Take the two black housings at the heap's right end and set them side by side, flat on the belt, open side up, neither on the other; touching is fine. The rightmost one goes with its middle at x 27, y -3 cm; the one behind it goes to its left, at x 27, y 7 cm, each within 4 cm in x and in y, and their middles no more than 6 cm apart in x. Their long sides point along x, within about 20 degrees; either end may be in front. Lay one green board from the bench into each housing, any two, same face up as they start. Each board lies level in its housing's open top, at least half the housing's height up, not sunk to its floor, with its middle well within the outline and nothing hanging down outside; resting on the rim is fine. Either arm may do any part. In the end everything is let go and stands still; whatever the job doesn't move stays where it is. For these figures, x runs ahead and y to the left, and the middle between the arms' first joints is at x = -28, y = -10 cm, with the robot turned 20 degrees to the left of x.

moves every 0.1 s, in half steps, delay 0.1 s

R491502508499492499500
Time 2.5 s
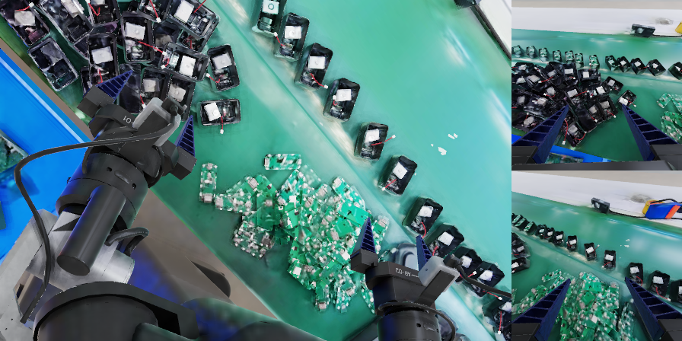C609 R631707218524558578595503468104e595644105 L535706270547556568581502442103e469646169

R482504513497484497500
R460508531492468494490
R441512546488454492490
R432508559488444490486
R428510561488438487490
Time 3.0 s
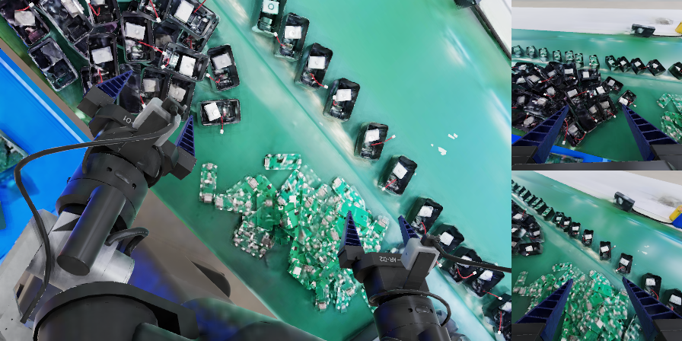C609 R621710224506564577600497495092e608649109 L535706270547556568581502442103e469646169

R427510562489438488487
R427512562488438490491
R427512562486438488487
R429512562488438487491
R429514562486438488490
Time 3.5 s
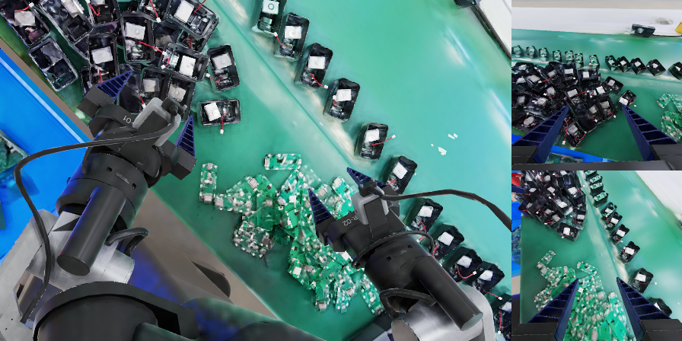C609 R598714241468575558582491556069e636659140 L535706270547556568581502442103e469646169

R432518562485438487493
R432520562488438487492
R432522559486438488495
R432526559485440487500
R437526561488442487500
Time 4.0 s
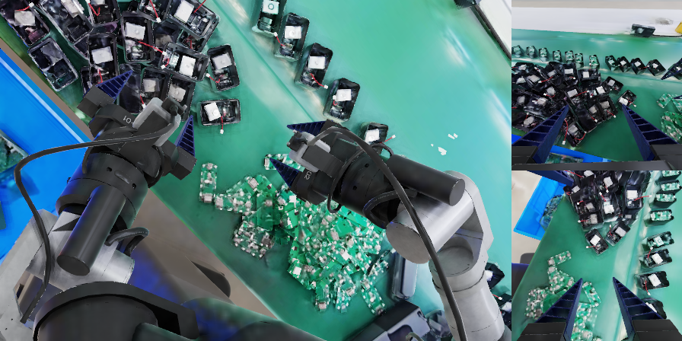C609 R579720256453585523536495593058e639659179 L535706270547556568581502442103e469646169

R448524547488454490500
R463522537489464491500
R478516523493476493500
R489508515496488496500e492466545
R497504506e507474526
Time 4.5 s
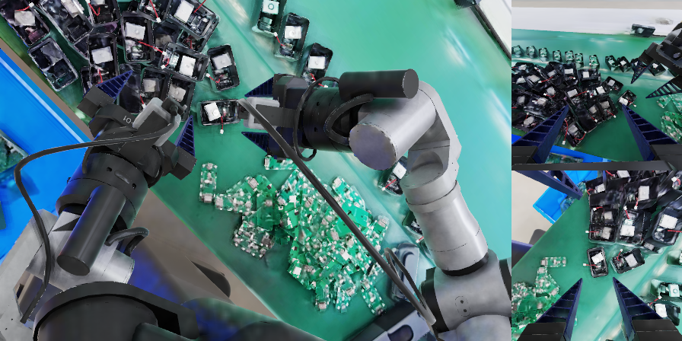C609 R569724263453588503507501600058e628653202 L535706270547556568581502442103e469646169

R508502506
R503502500
hold
hold
R499510501
R494520503
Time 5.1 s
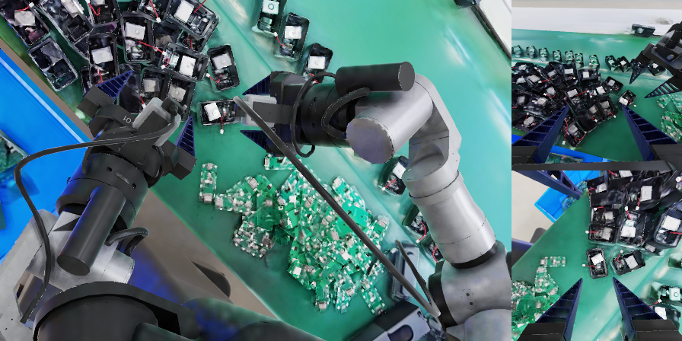C609 R569725264454589502505501600058e629650206 L535706270547556568581502442103e469646169

R487530501500500500495
R485538498500500500495e491494511
R486534497e497488514
R496526501
R494520500
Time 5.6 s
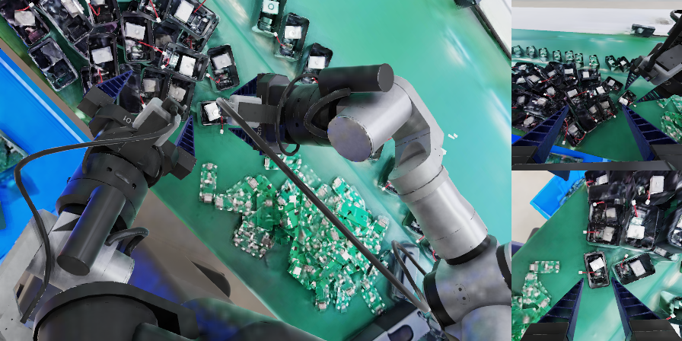C609 R566732264454589502505501600054e627650207 L535706270547556568581502442103e469646169

R492516500
R496510498500500500477e502488511
R497504497500500500477e509482513
R506500500500500497488
R503500500499500499488
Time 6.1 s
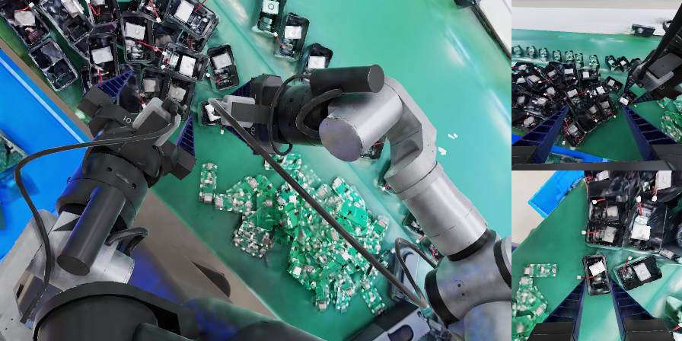C609 R564734264454589502506501600044e627648209 L535706270547556568581502442103e469646169

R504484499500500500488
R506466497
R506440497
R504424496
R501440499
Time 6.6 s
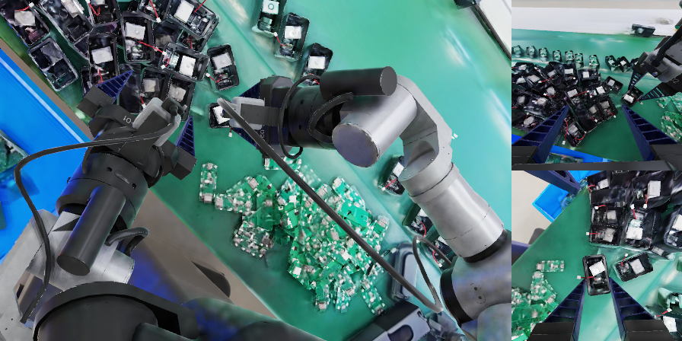C609 R566726263455589502506501600041e631645209 L535706270547556568581502442103e469646169

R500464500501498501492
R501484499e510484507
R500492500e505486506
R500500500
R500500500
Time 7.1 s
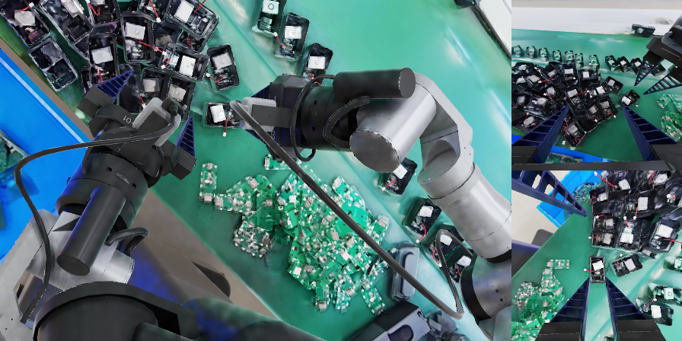C609 R567720263454589502505501600031e635642210 L535706270547556568581502442103e469646169

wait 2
R503504500500500500505
R506510500500500500505
R510524499500500500517
R513534496499500499515
R504544496499502499514
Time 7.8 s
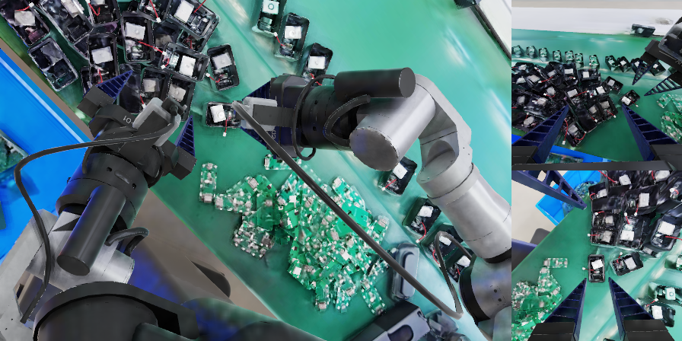C609 R568723263454589502505500600046e634642209 L535706270547556568581502442103e469646169

R496548498500502500508
R487546495
R485540498
R487528498e483498511
R493520498e490494512
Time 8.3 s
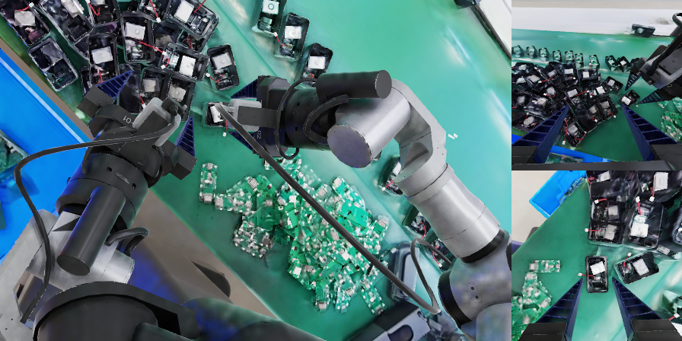C609 R566733263454589502505500600057e630646209 L535706270547556568581502442103e469646169

R501510501499500499474
R499504499500500500474
R500500500500500500486
R499500499500500500490
R501484499500500500490
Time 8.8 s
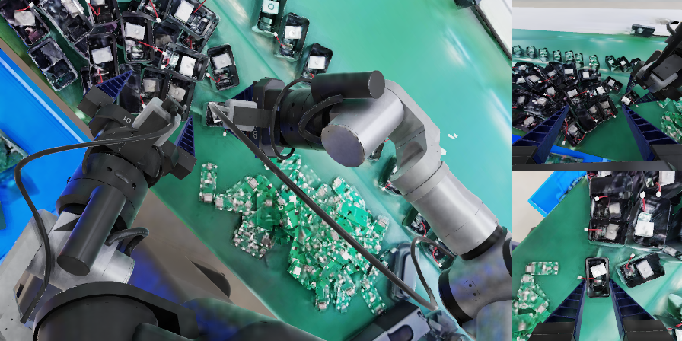C609 R565735263455589502506500600042e630644210 L535706270547556568581502442103e469646169

R503466497500500500490
R508442500
R507424499e538460509
R506440500e528466507
R504466499
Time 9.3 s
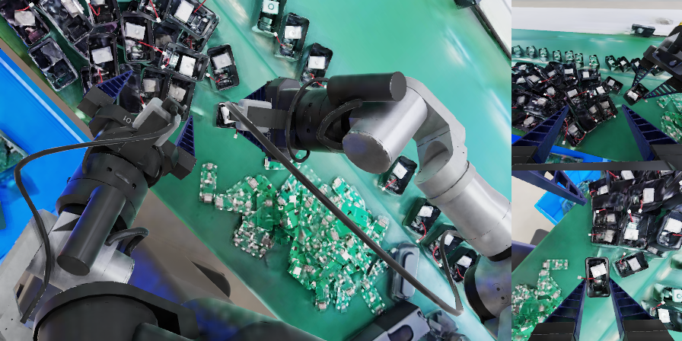C609 R567722262455589502506500600042e635640211 L535706270547556568581502442103e469646169

R501486499
R500492503
hold
hold
R507498505500508500490
R514498506500514500490
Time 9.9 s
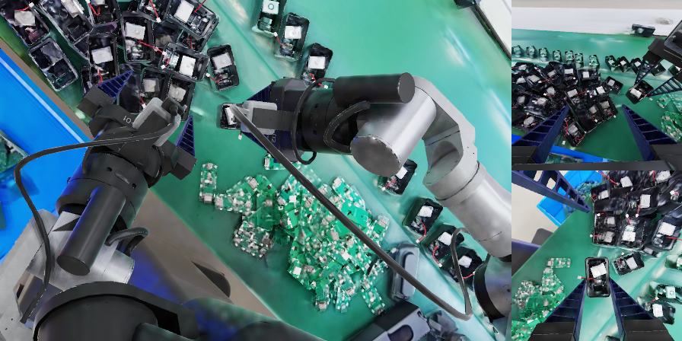C609 R568720262455589503507501600042e638638210 L535706270547556568581502442103e469646169

R532498511500530500490
R546496515499544501490
R559496517501552501490
R563496518501558501490
R563496518501558501490
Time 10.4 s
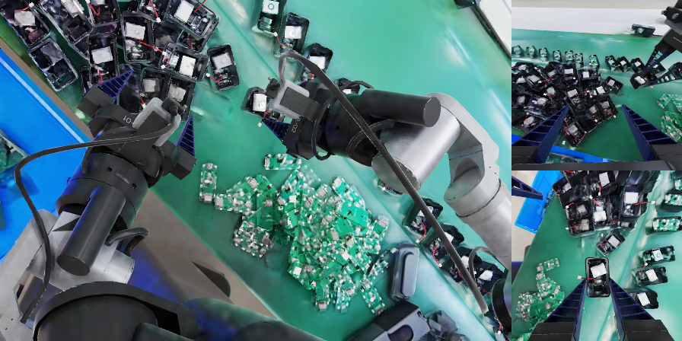C609 R580719267459589519543501590042e645638204 L535706270547556568581502442103e469646169

R561496520501558501490
R563496518499558501490
R564496517500558500490e508522468
R566498518500558500490e503526470
R563500515500560503490
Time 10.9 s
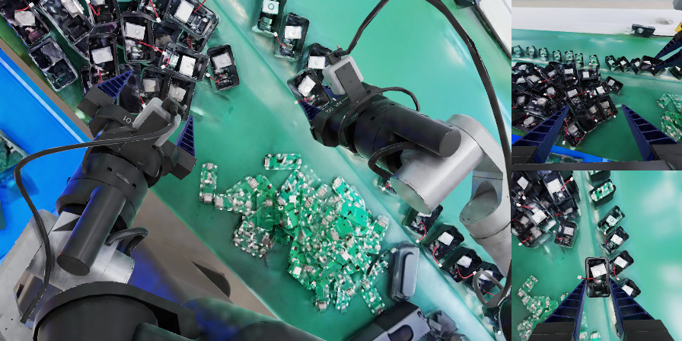C609 R600718273478589539588501548042e650641196 L535706270547556568581502442103e469646169

R566498521501560501490
R566500518500558500490
R566500518500558500490
R566502518500560500490
R569502518500560500490
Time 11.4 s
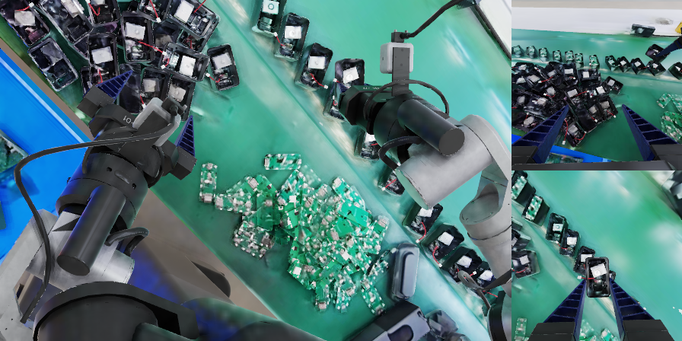C609 R618718278503589546600500492042e648645195 L535706270547556568581502442103e469646169

R567502517500560500490
R569504518500560500490e468516518
R568506521500560500490e462514524
R564536517499556501490
R559558517500550500490
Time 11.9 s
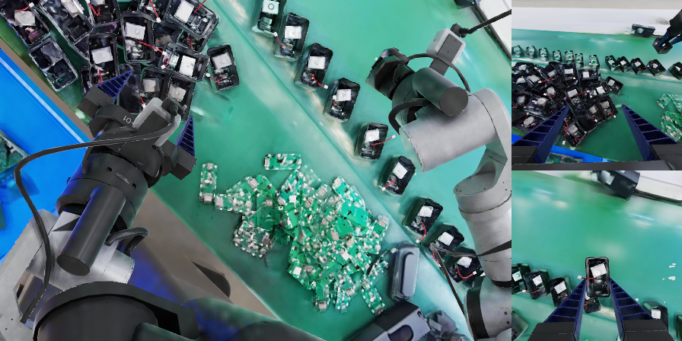C609 R634720283524589539584501445042e641648199 L535706270547556568581502442103e469646169

R537566507500530500490
R517564504499510501490
R507548499
R504530496
R500514497
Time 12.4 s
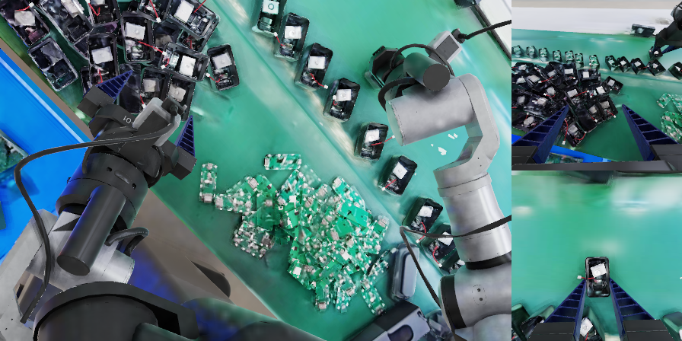C609 R641734285530589534572502431042e633650203 L535706270547556568581502442103e469646169

R499506499
hold
hold
hold
hold
R499500499499500499514
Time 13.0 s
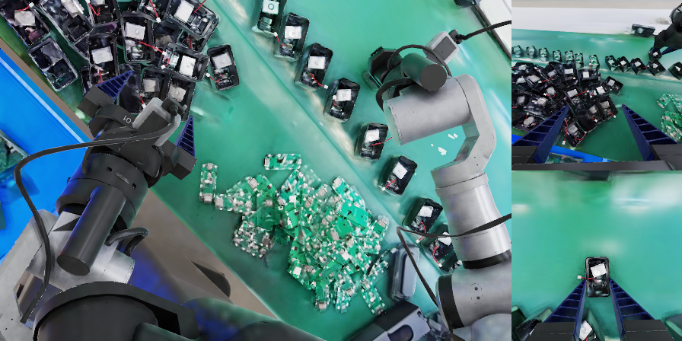C609 R641735285531589533572501431042e633650203 L535706270547556568581502442103e469646169

R499498499499500499514
R499484499500500500511
R497472497
R484448488503498500500
R468428477
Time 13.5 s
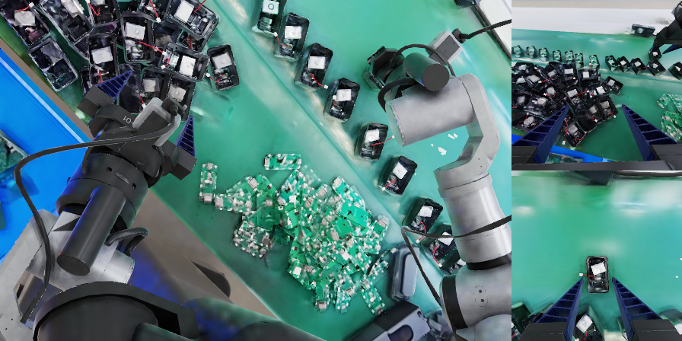C609 R639729283531589533573500431057e635650202 L535706270547556568581502442103e469646169

R431442482506480500500
R400464486507462499500
R383488480509454498500
R379496484511450498500
R376504481509448498500
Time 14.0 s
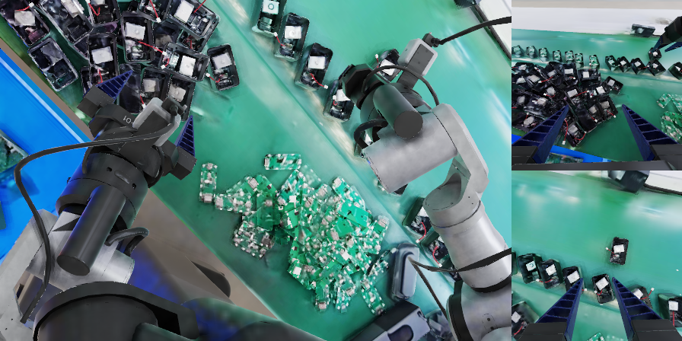C609 R615720279519585548591503458057e638653196 L535706270547556568581502442103e469646169

R379504484509450498500
R376510484510450499500
R378516482510450499500e474524489
R382520481509452498500e469524493
R385524481507454499500
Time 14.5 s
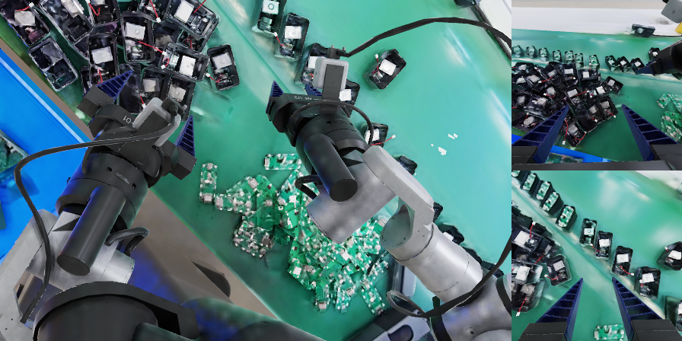C609 R586722276498580559600503500057e634656194 L535706270547556568581502442103e469646169

R411522486506464497500
R437518490506474497500
R461510496504484499500
R478508496501490499500
R492502500
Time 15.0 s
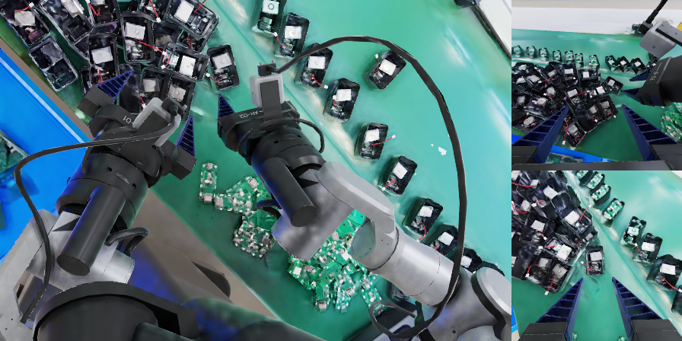C609 R567726273483577561597501526057e629659195 L535706270547556568581502442103e469646169

hold
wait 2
R498510510
R496520517
R495530521
R493536525
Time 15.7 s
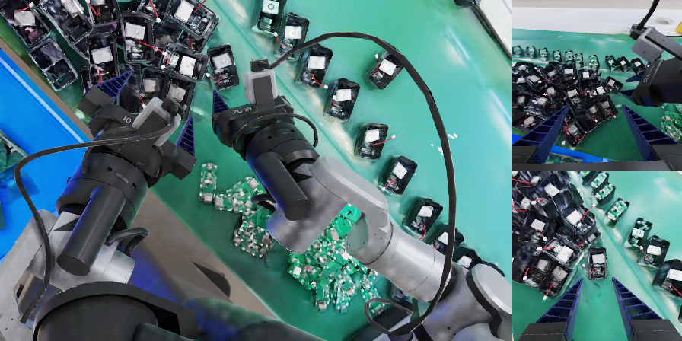C609 R565729276482577561596501528057e627659196 L535706270547556568581502442103e469646169

R498528521
R499520514
R500510506500498500474
R500502503500498500474e505490512
R503500500500500500487e504492510
